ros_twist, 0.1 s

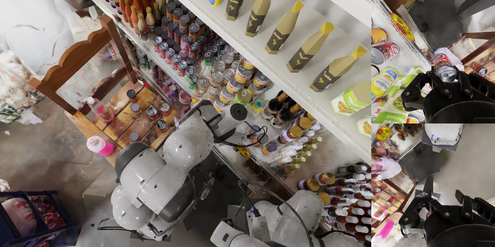R -68 -22 456, -2 9 -100, -98 -21 0, 72. L 403 -15 239, 9 8 -99, -25 97 5, 56. Camera 72 133 1335, 30 2 -95, 8 -100 0

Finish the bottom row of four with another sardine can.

right_twist: {linear: {x: 0.000, y: 0.000, z: 0.000}, angular: {x: 0.00, y: 0.00, z: 0.00}}
right_gripper: {position: 0.071}
left_twist: {linear: {x: 0.015, y: -0.088, z: -0.011}, angular: {x: 0.04, y: 0.00, z: 0.20}}
left_gripper: {position: 0.016}
